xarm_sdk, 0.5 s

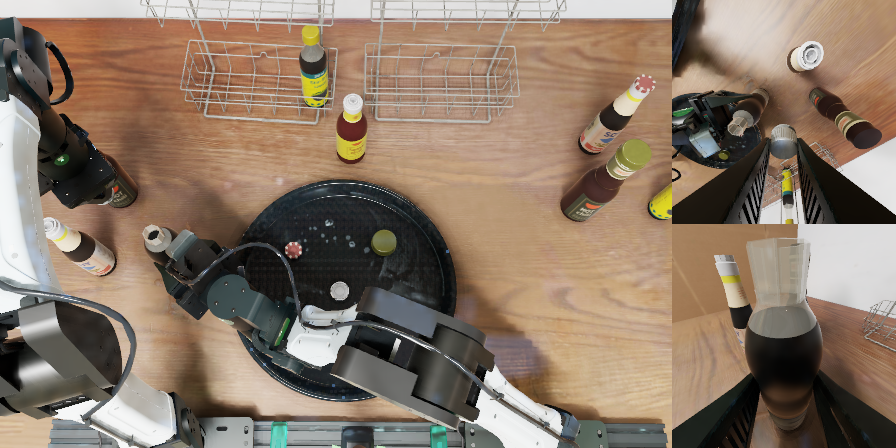R 264 275 98, 59 78 -21, 80 -61 0, 51. L 310 340 240, 1 0 -100, 74 68 1, 28. Camera 28 30 896, 34 1 -94, 0 -100 0
right.set_servo_cartesian([264.1, 275.1, 97.6, -179.5, -78.1, 52.2])
right.set_gripper_position(469)
left.set_servo_cartesian([309.8, 340.0, 240.1, 179.5, 0.3, 132.7])
left.set_gripper_position(263)

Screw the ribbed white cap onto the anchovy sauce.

right.set_servo_cartesian([262.7, 276.1, 97.1, -178.9, -78.1, 52.2])
right.set_gripper_position(87)
left.set_servo_cartesian([298.8, 322.6, 238.7, 179.5, 0.3, 129.8])
left.set_gripper_position(251)
